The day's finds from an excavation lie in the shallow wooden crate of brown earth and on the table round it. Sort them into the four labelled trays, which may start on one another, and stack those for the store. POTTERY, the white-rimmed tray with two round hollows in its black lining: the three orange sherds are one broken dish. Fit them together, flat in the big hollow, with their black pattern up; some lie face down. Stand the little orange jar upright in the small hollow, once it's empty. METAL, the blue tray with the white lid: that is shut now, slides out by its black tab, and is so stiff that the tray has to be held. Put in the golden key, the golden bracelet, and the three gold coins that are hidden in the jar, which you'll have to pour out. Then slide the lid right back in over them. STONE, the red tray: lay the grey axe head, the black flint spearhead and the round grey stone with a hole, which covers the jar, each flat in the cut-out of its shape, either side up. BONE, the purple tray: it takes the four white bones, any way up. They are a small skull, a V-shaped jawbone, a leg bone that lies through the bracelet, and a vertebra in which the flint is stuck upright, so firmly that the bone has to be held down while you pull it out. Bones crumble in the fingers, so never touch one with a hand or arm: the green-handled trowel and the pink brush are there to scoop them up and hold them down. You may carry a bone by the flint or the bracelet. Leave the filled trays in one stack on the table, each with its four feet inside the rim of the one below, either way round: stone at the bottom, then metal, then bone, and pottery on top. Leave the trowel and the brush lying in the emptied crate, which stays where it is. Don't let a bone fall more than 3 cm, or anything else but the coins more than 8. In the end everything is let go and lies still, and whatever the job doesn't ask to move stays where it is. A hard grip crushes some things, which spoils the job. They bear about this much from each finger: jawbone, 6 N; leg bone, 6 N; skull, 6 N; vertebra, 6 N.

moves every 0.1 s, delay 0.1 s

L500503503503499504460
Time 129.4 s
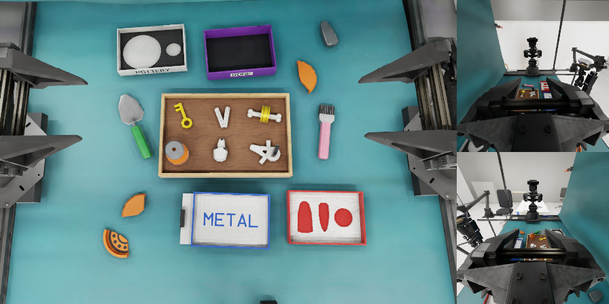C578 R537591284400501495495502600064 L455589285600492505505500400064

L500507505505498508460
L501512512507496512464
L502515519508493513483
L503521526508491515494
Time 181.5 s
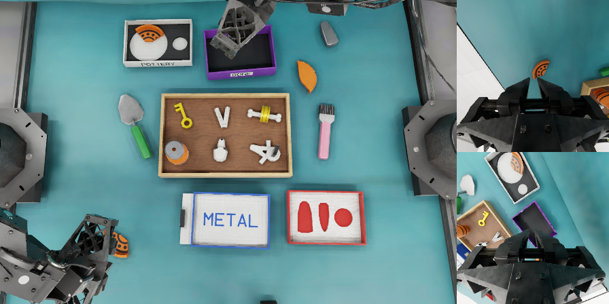C578 R502644340473595517552500585012 L442657228497600497526504596018

R544507482495501492500
R544507482495501492500
R544508482495500491500
R545508481495501491500
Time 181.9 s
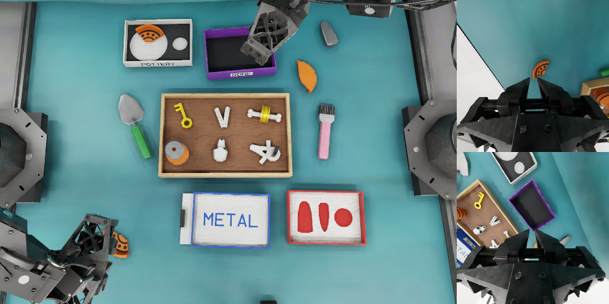C578 R516641334478597513553501585012 L442657228497600497526504597018

R544508481495501491500
R544508482494501492500
R544508482494501491500
R544509481494501491500
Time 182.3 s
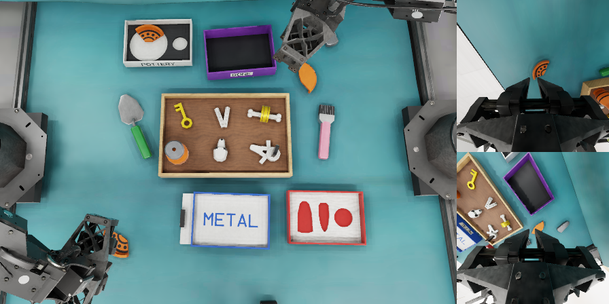C578 R530638328483598510553501584012 L442657228497600497526504597018

R544509481494501491500
R544509481493502491500
R541510483493502491500
R530511487495501492500
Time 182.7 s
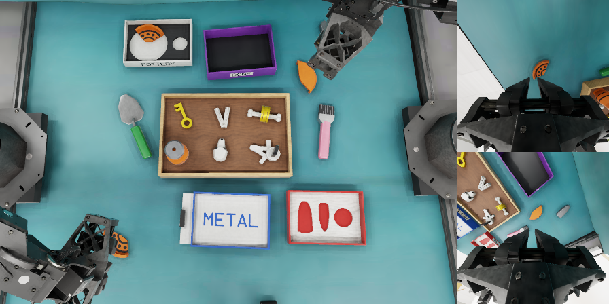C578 R543635323487599506555502584012 L442657228497600497526504597018

R526512488495501492500
R523512489495500492500
R522513490495501492500
R520514491496501492500
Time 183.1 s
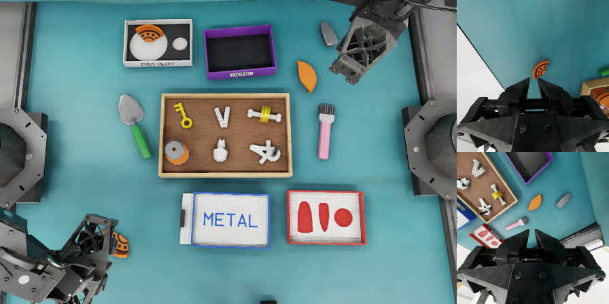C578 R551633320491599504556502583012 L442657228497600497526504597018

R516513492496500493500
R515514493496500493500
R511514495496501494500
R510514495496501494500
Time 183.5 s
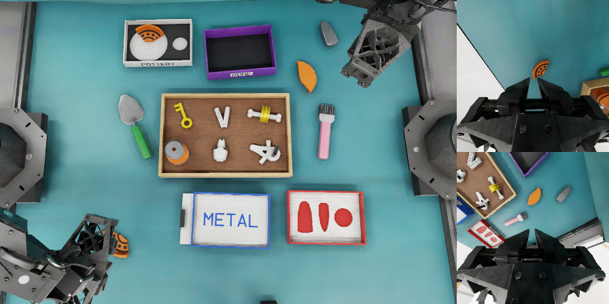C578 R555633318492600503556502583012 L442657228497600497526504597018

R511514494496500494500
R512513494496500493500
R512514495496501493500
R509515496496501494500
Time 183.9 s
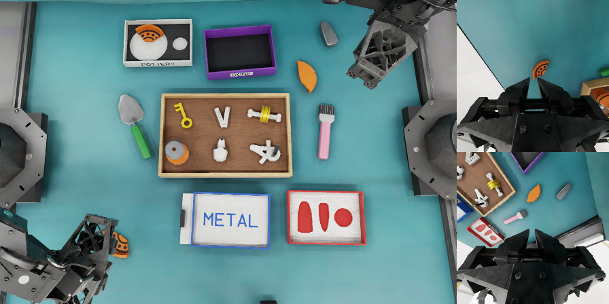C578 R557632317493600503556502583012 L442657228497600497526504597018

R507515496496500494500
R504515497496500494500
R505515497496500494500
R504515498497500495500
R504515498497500494500
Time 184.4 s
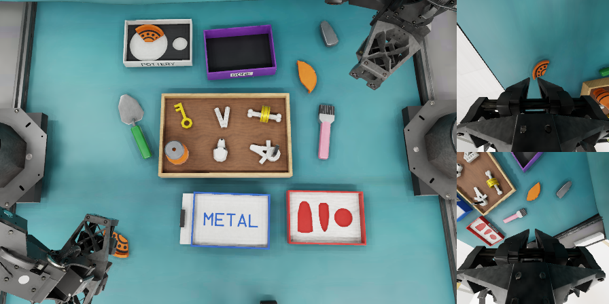C578 R558632317493600502556502583012 L442657228497600497526504597018

R503513498497500495500
R502508498498500497500
R501504499
R501503499
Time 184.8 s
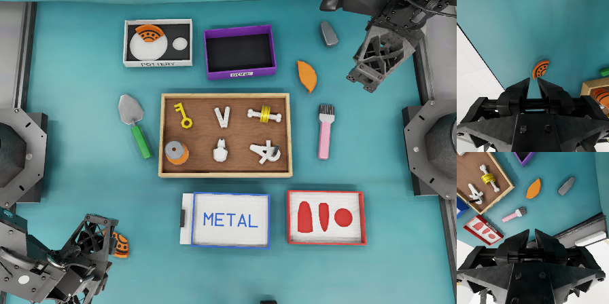C578 R559635317497600500556502583012 L442657228497600497526504597018

hold
hold
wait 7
L501504499
L502507499
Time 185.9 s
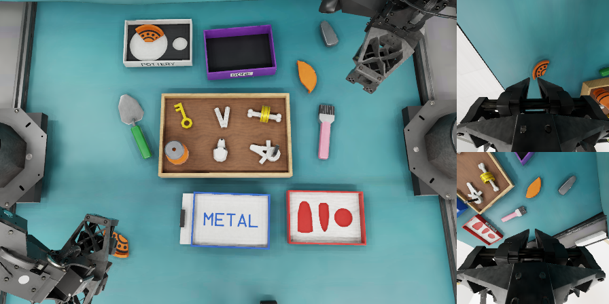C578 R559636316498600499556502583012 L442657228497600496526504597018

L501513500501501501500
L500516501
L500515501
L500510501
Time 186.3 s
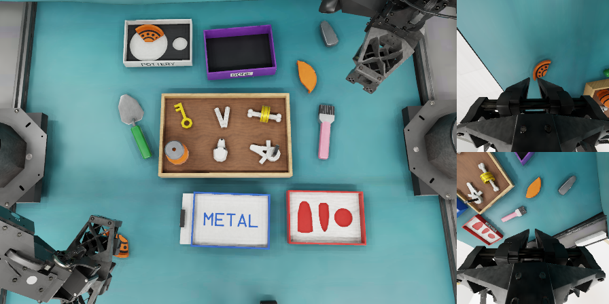C578 R559636316498600499556502583012 L443660227497600496526504596018

L499509502
L499511502
L499512502
L498510502
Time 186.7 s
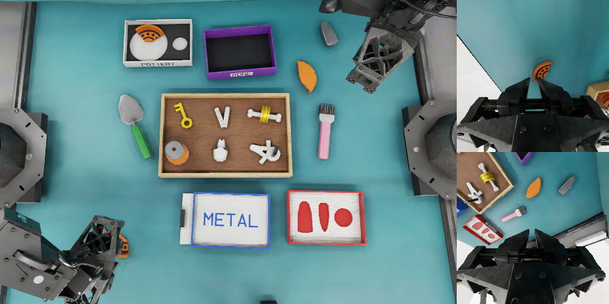C578 R559636316498600499556502583012 L443663227497600496526504596018

L498509502
L498508502
L498507502
L499505501
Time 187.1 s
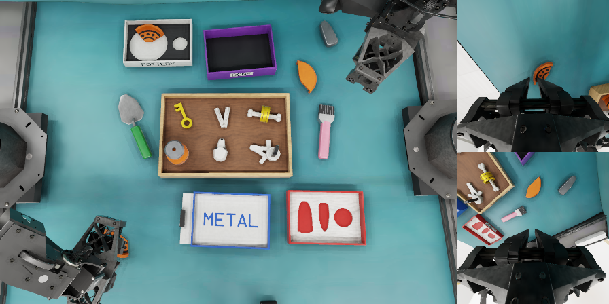C578 R559636316498600499556502583012 L443665227497600496526504596018

L498504502
L498503502
L499503503
L499503502
L499503502
hold
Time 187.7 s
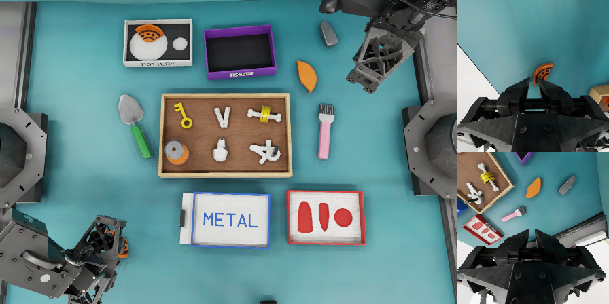C578 R559636316498600499556502583012 L443666228497600497526504596018

hold
hold
hold
L500499499500500500482
L500500500500500500482
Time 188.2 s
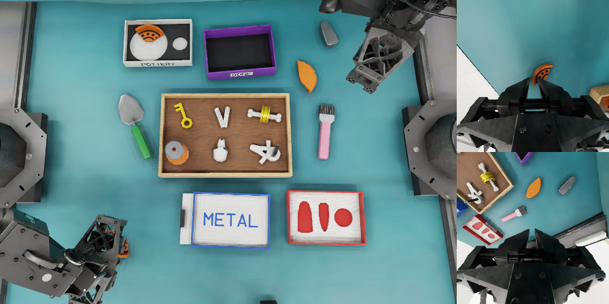C578 R559636316498600499556502583012 L443666228497600497527504596012

L500500500500500500493
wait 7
L500497499
L500495500
L500490501500498499496
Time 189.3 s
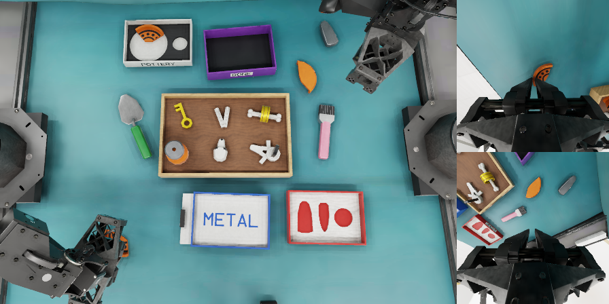C578 R559636316498600499556502583012 L443666228496600498527503596004

L501485501499496499496
L502482504499491499496
L503483508499486499496
L503486511499481499496
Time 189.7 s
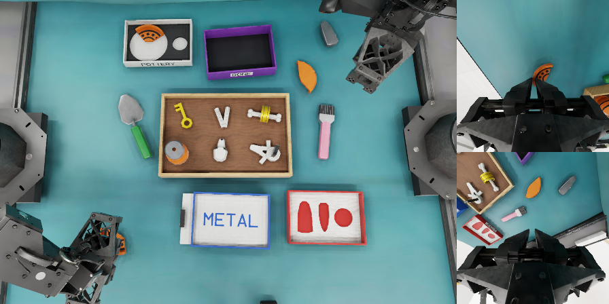C578 R559636316498600499556502583012 L443663230496600498520503598004

L502489513499478499496
L501491514500477499496
L501491514500477499496
L501491514499478499496
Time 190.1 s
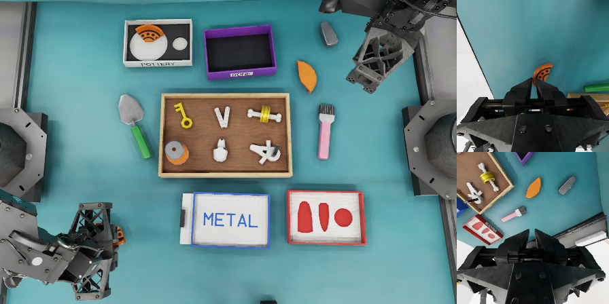C578 R559636316498600499556502583012 L444660234497600497490503599004

L501492514499478499496
L501492514499477499496
L500492514499477499496
L500493514499477500496
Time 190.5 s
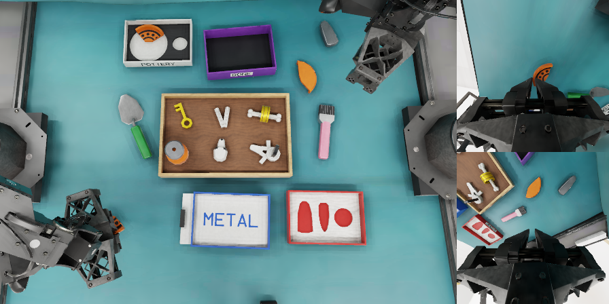C578 R559636316498600499556502583012 L445658239498600496466503594004

L501492513499477499496
L501492514500477499496
L501492513499477499496
L501493514499478499496
